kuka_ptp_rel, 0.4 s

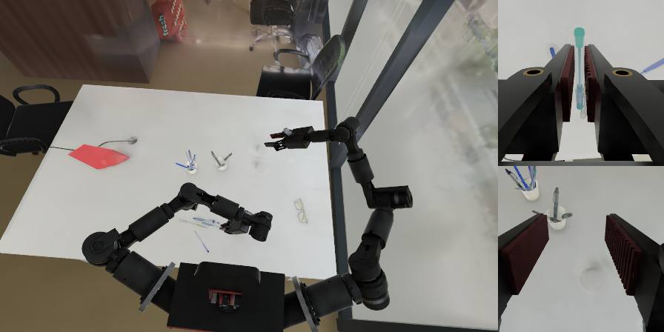R joints -37 47 85 -90 83 84 -17, 609 -88 362, 31 68 -67, 91 -43 -1, 47. L joints -1 108 -2 -63 -90 109 -5, 265 100 55, 6 54 -84, -99 16 4, 8. Camera -91 -42 1367, 48 3 -88, 10 -99 2

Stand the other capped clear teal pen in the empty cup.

R: GRIP(49.1)
L: PTP_REL {A1 -4.93, A2 -11.21, A3 -12.97, A4 -2.84, A5 -10.92, A6 4.09, A7 2.91}
L: GRIP(2.1)
